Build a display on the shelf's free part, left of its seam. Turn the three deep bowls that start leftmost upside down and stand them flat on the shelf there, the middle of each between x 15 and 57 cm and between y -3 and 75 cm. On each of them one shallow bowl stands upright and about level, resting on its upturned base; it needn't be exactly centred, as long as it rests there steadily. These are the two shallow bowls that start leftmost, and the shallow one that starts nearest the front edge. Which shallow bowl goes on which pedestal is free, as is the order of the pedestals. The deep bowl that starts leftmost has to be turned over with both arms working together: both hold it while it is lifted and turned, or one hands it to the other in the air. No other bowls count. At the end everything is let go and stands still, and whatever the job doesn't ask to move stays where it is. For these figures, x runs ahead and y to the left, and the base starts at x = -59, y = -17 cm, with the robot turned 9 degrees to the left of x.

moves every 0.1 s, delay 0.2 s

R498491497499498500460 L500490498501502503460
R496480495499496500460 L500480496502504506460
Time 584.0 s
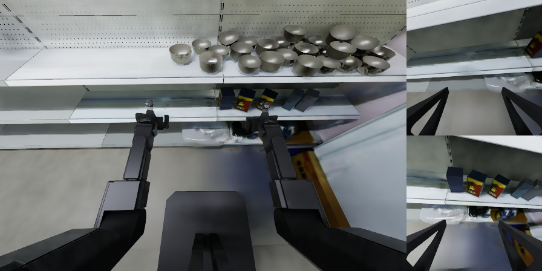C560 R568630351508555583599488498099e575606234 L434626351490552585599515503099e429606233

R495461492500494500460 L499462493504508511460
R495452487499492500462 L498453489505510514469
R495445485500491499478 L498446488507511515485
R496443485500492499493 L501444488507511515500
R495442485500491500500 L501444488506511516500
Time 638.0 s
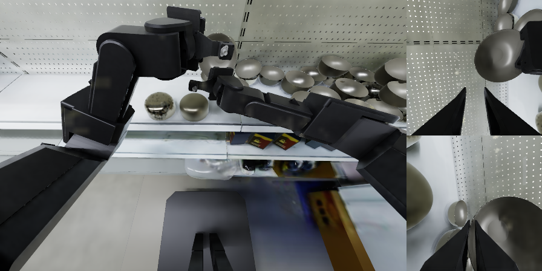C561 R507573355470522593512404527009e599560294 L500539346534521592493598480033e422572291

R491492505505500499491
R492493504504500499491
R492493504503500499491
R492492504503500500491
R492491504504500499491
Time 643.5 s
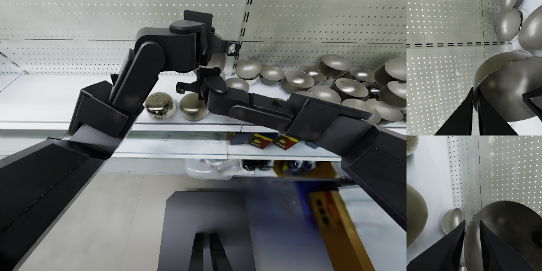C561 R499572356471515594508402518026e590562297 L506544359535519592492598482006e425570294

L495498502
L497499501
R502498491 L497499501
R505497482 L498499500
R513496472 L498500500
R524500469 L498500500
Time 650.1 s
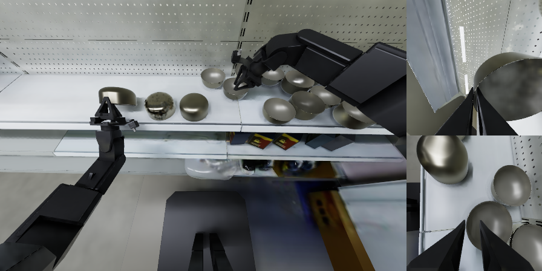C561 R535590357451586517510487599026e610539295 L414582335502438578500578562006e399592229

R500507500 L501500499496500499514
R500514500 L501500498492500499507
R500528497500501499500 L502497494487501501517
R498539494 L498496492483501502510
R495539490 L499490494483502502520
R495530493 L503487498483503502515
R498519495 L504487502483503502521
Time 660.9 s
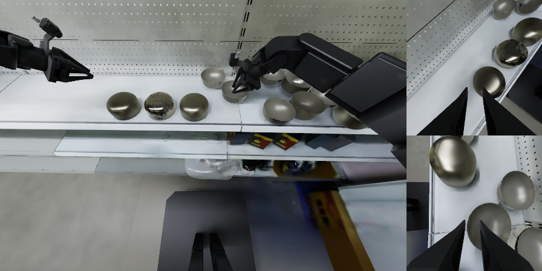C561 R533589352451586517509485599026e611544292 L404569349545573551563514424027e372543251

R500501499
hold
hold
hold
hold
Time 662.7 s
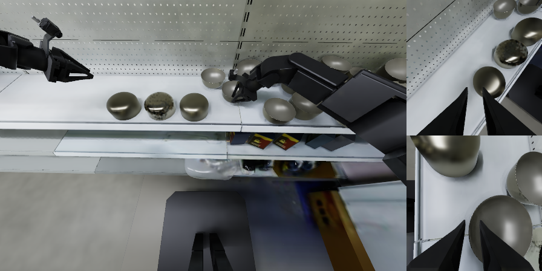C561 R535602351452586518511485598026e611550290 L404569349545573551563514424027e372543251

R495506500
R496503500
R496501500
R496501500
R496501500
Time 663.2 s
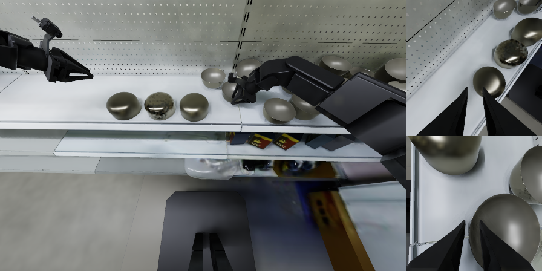C561 R535604351452586518511485598026e611552290 L404569349545573551563514424027e372543251

R497501500499500500473
R498501500499500500473
R499500500500500500486
R500501499499500500494
R500501499499500500494
R500501499499500500494
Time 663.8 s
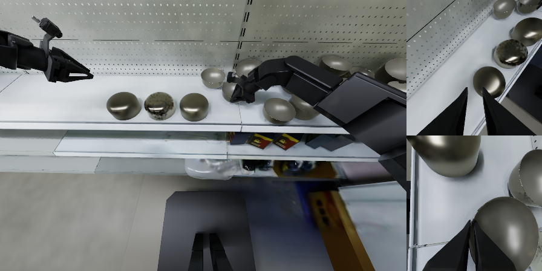C561 R533604352451585518511485598006e610552290 L404569349545573551563514424027e372543251

hold
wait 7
R499493498
R499485497
R493468497
R487454496502497500494
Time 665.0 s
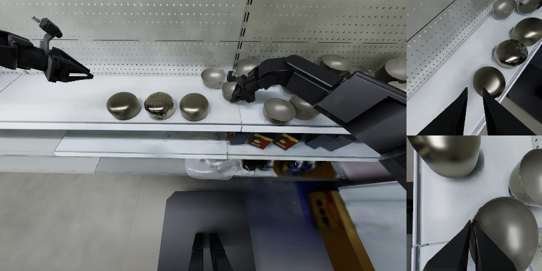C561 R534603351451586516512488599006e610551291 L404569349545573551563514424027e372543251

R474445496505495502494
R464444497506495503494
R456460491505494503494
R452472489504493503494
R456479488503494502494
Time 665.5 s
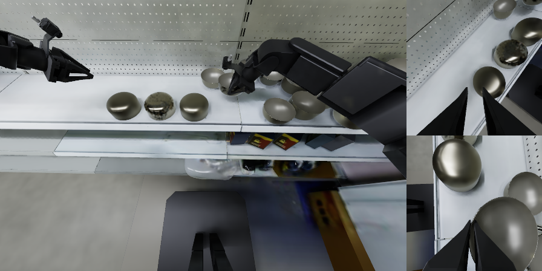C561 R526589349453587514510490599006e608546294 L404569349545573551563514424027e372543251

R459481490503495502494
R458480490504495503494
R457482490504495503494e475505511
R471483492504495502494e484503507
R471484492503496503494
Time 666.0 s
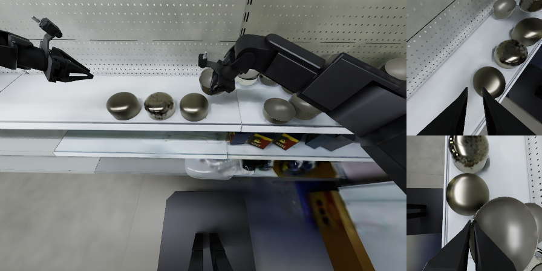C561 R507586344452587511504490599006e597547300 L404569348545573551563514424027e372543251

R469484494502498503494
R460485491502497504494
R469487493502496503494
R474489494502497502494
R473490497502499502494
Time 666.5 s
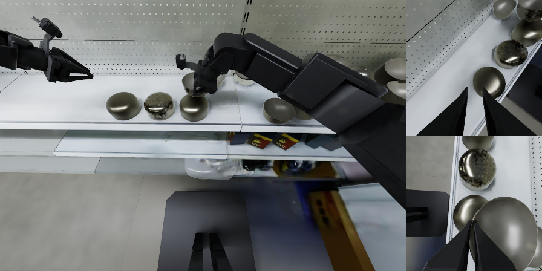C561 R491584339450586508498489599006e586549305 L404569348545573551563514424027e372543251

R463489495503498502494
R472489495502498502494
R474488497502498502494
R473488500502499502494
R463488496502498502494
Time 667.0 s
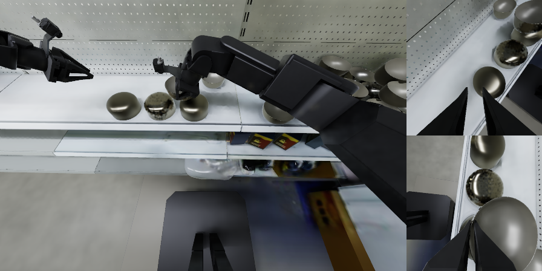C561 R478584335449586506494489599006e575550308 L404569348545573551563514424027e372543251

R472486496502498502494
R477487499503498502494e482489506
R480488503503500502494e484488505
R477488501502499501494
R475487497502498502494
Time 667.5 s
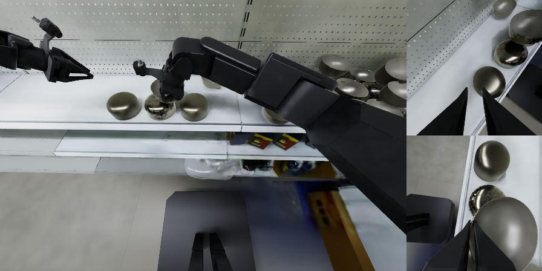C561 R465584332449586504491490599006e564549309 L404569349545573551563514424027e372544251

R481487500
R487488503
R490488504
R490488502502499502494
R490488502502499502494
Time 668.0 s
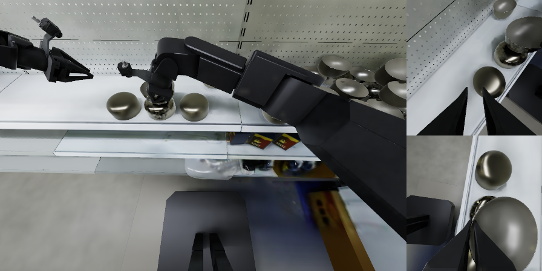C561 R457583330449586503490490599006e557548310 L404569348545573551563514424027e372544251

R491488503
R491488502502500502494
R491487502503500502494e495487503
R493487504503500502494e497487503
R497487504
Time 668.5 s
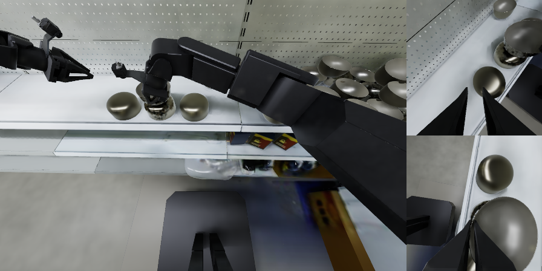C561 R453583329449586503489490599006e554547310 L404569348545573551563514424027e372544251

R498488503
R497488502
R497488502
R497488502
R498489502
R498490501
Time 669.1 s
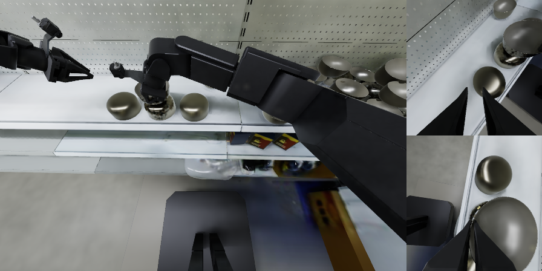C561 R452583330449586504489488599006e553545311 L404569348545573551563514424027e372544251

R499494501
R499497499
R499498499
R499498499
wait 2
R500502499
R500504500
R501510500
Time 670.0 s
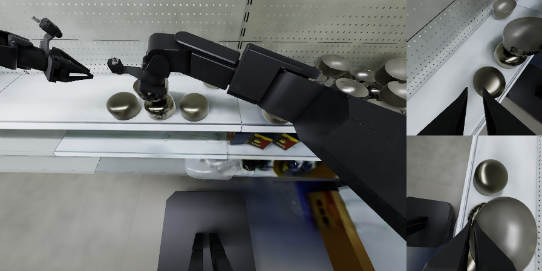C561 R452581330448585505489488599006e553544311 L404569348545573551563514424027e372544251

R502516501501500499494
R504521500501500498494
R505525499
R505525498499500497494
R506522500
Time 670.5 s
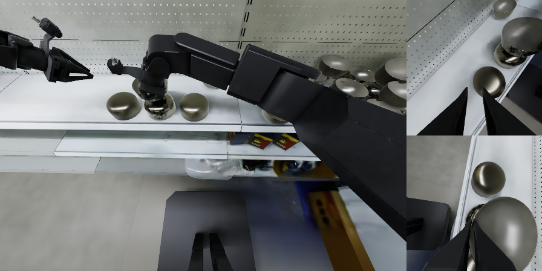C561 R451582331446584507489484598006e553545311 L404569348545573551563514424027e372544251

R505516501
R506515502
R506514502
R506514502
R505514502499501498522
R506514502499501498522
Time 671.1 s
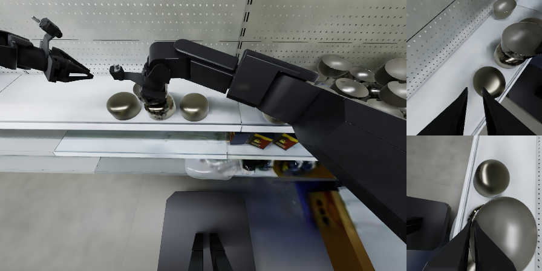C561 R451584330446584507487484598006e553546311 L404569348545573551563514424027e372544251

R505511501499501498518
R505508502
R503505503
R503503502
R501502500
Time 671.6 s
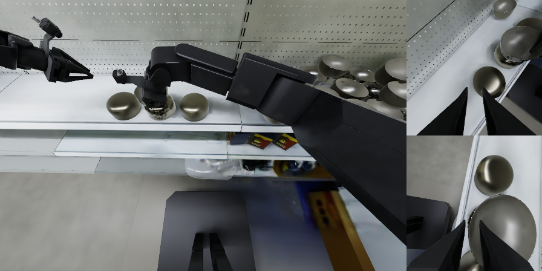C561 R452587330448585507487484598026e553547310 L404569348545573551563514424027e372544251

hold
hold
R500490498 L511500503499501500500
R500480498 L522500506
R500469497e504483505 L537499510500503500500
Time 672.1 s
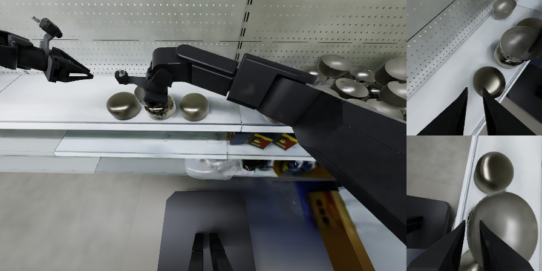C561 R452588331449585507488485598026e553547311 L403569349544574551564514424027e373544252

R499460497 L546498511501505500500
R501456499503500502500 L546496511502505500500
R508465497502501502500 L542498510501505501500
R516473496502501503500 L542497510501505501500
R523476497501502502500 L543497511501504501500
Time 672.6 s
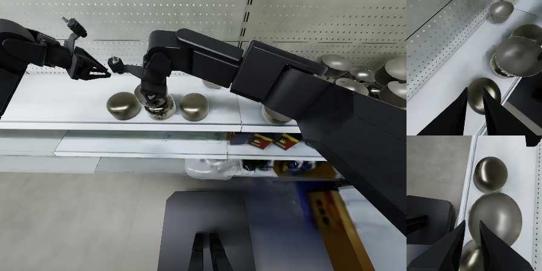C561 R454579330450586507490487599026e555543312 L418570353545575548562512423027e376548258

R515480497 L531497507501503501500
R516484495502501503500 L531497507501504501500
R525487495502503503500e530491499 L533497509501503502500
R536489496501503502500e540491496 L543496511501504501500
R526493496 L532496506501504500500
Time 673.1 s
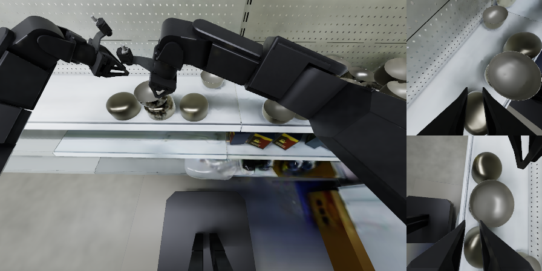C561 R464574330450586510496487599026e565542311 L433571356546576546559513421027e382552266

R520492494502501501500 L530496507501503500500
R523492491502501502500 L532497510501502501500
R535495493501503501500 L543497511501504501500
R525497496e526494493 L532497506501503501500
R521497493501501502500e524494493 L529496507501503501500
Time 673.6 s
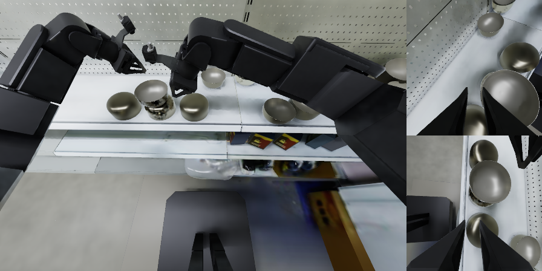C561 R480573330451586514503485599026e580541309 L448571361547576544557513419027e389555274

R526499492501501500500 L531496509e514494519
R534499494501503501500 L542496511501503500500e520494525
R523498496 L528498507500503502500
R521500493500501501500 L527500508500503501500
R524498493501502502500 L530501511
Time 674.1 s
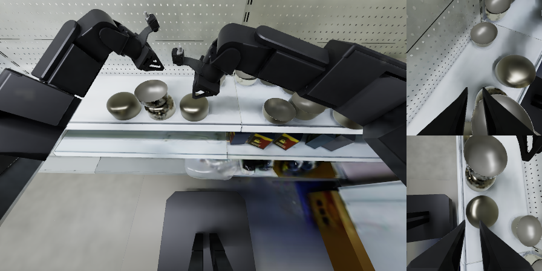C561 R496576330452586517510486598026e595540303 L464571364548577543553514416027e396555283

R534499495501504502500 L538501512499502501500
R524499496 L528499507
R520498495501502501500 L525501510
R523497494501502502500 L526506512500501501500e518494516
R534500495501503501500 L537509511499503501500e524494519
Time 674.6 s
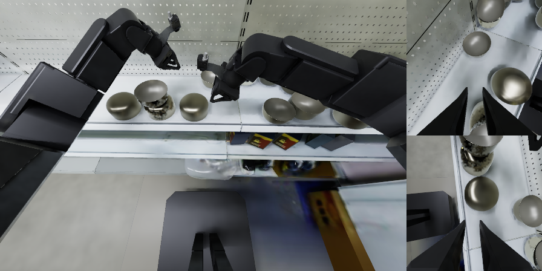C561 R509578329454586520517487598026e607541296 L477572367548578541550514414027e406556291

R524499497 L525504508
R520498496501502501500 L525505508
R522497495502502502500 L527509510501501501500
R535501496501504501500 L536512510499503501500
R524499497501503501500 L525507508
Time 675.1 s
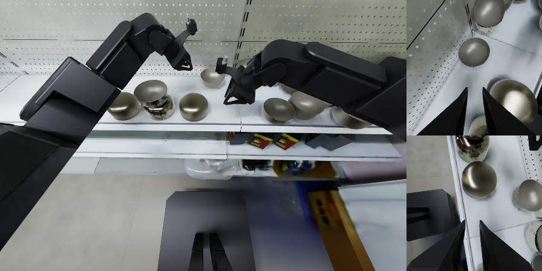C561 R522581328455586522522487597026e617541288 L490577371548578540548514414027e414556297

R521498497501503501500 L524506509
R522498495501502502500 L525509511501501502500
R534501496501504501500 L535512510499503502500
R524499498501503500500 L525507507
R521498498501503500500 L523506509
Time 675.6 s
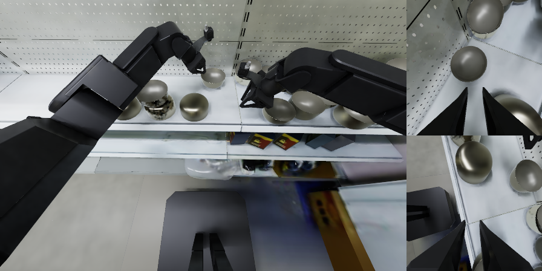C561 R538583327456586525529487595026e627539278 L504582375549579537545513412027e425556302

R523498498502502502500 L524509512501501502500
R535501497501504501500 L533512511
R526500499501504500500 L523506507
R521499501501504500500e509500483 L515504505499501502500
R520499501501503501500e508501484 L510503507
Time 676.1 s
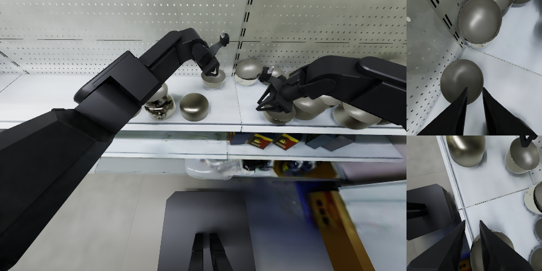C561 R553586326458586528535487593026e635536267 L517587378550579535542513410027e438554307

R525500502501504501500 L511502507
R525499505501505500500 L512501504
R517499504501504500500 L509501504
R512499503 L504499504
R511498502 L502497503
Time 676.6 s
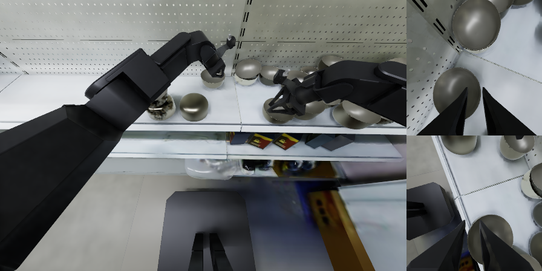C561 R562587325459586531540487591026e639534259 L523590379549580534542512410027e444553308

R511497504501502500500 L502496502
R510498504 L502496502
R509498504501502500500 L502497501
R509498503
R509497503
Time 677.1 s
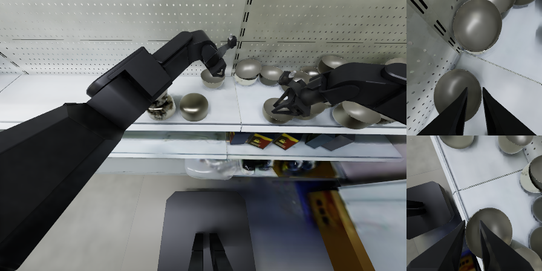C561 R567588325460586531541487590026e640533257 L523590380549580534542513410027e445552309

R506497503
R503496504
R501496504
R500496504
R500496504
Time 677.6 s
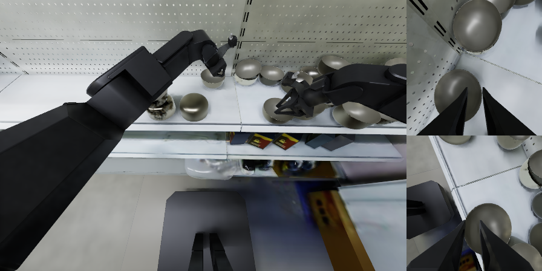C561 R569589325461587531542487590026e641532255 L523589380549580535542513410027e445552309

R500496503
R500497502
R500498502
hold
hold
hold
